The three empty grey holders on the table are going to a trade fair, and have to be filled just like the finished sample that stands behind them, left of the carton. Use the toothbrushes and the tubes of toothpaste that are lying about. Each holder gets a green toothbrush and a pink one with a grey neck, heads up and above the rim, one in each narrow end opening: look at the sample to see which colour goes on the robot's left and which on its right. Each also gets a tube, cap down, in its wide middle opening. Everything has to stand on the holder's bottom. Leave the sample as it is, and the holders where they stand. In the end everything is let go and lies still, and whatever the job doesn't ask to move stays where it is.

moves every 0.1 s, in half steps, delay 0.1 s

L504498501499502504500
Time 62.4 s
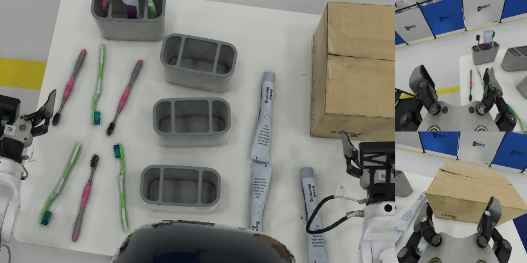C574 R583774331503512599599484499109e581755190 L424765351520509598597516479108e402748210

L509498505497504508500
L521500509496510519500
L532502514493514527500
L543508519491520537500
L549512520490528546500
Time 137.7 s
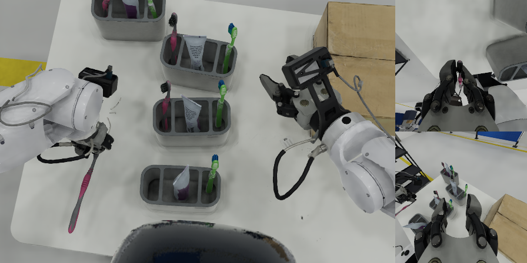C574 R533740345448534578585507553042e605663254 L455790325514599499593486465009e391703275

L534402498537532455492
L531414494535532455492
L529420492533532456492
L529428488533532458492
L529432486533530458492
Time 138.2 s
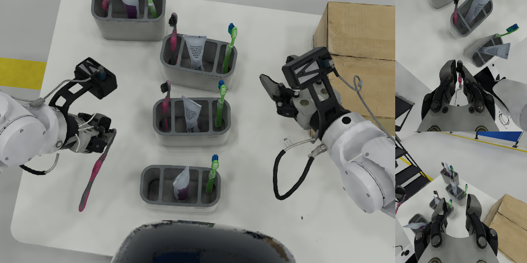C574 R533740345448534578585507553042e605663254 L465767324556581518566469432009e375697259

L528438484533532458492
L528442484533532460492
L530448482531532460492
L530452482529532458492
L526464481527530462492
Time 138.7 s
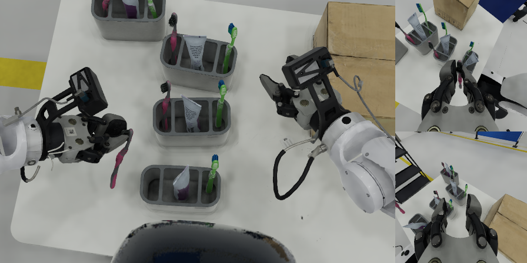C574 R533740345448534578585507553042e605663254 L474751319588545515529475407009e370696251

L528470480526530464492
L528480480521524471492
L524490483515518478492
L518502486508512487492e509528507
L513510492503504494492e506522503
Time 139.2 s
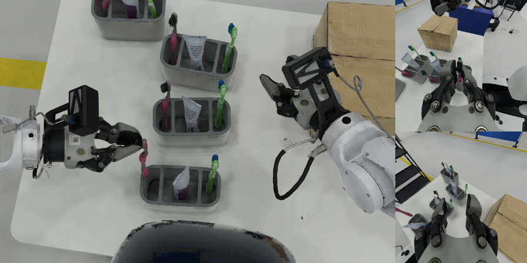C574 R533740345448534578585507553042e605663254 L481747314597522502504488401009e372700253

L506506497
hold
hold
hold
L500514500
L498530498500500498492
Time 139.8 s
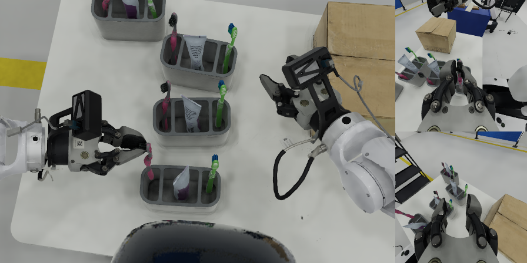C574 R533740345448534578585507553042e605663254 L481748314598521502504489401009e373704254

L498558498
L498580498
L500588498
L498588498496500501492
L500578498
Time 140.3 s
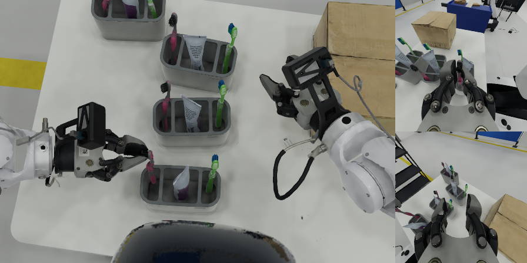C574 R533740345448534578585507553042e605663254 L481766314598520501504489401009e377710256

L500568498
L500550500
L500538500
L500522500498500500516
L500512498498500500516
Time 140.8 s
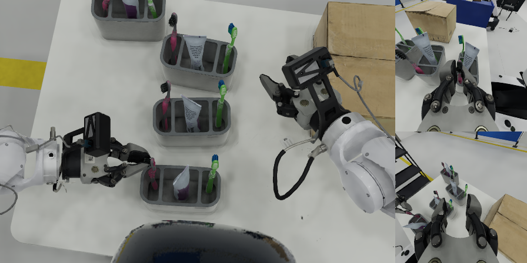C574 R533740345448534578585507553042e605663254 L481777314598520501504488401011e381717258

L500504498500500500513
L499504496
hold
hold
hold
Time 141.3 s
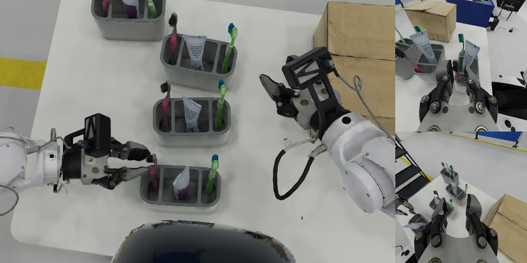C574 R533740345448534578585507553042e605663254 L481778313598520501504488401024e381716258

hold
L492494499
L484490500
L460478505
L442466507
L433470529497478504500
L433480543493460511500
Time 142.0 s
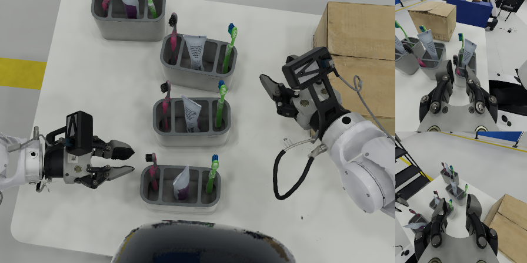C574 R533740345448534578585507553042e605663254 L471773316598521508511486402024e377712255

L449496541495452511500
L465504543499450506500
L478510535502460500500
L480510537505470493500
L488506530505482491500
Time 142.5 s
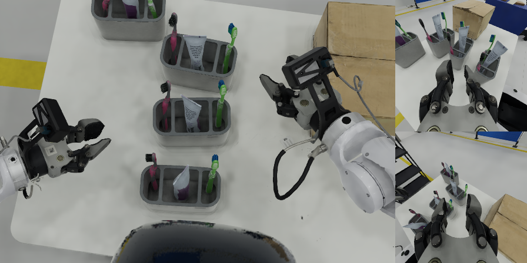C574 R533740345448534578585507553042e605663254 L461773328587523544548487413024e372707248

L491504521505492493500
L496502513504496498500
L499502504
hold
hold
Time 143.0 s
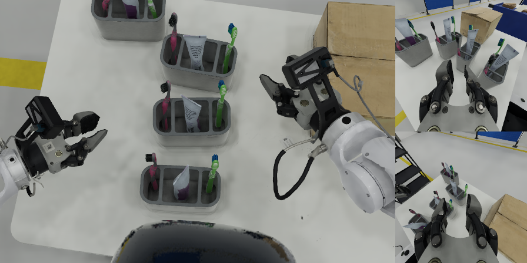C574 R533740345448534578585507553042e605663254 L459774331585520548551487415024e373709249

hold
hold
hold
hold
hold
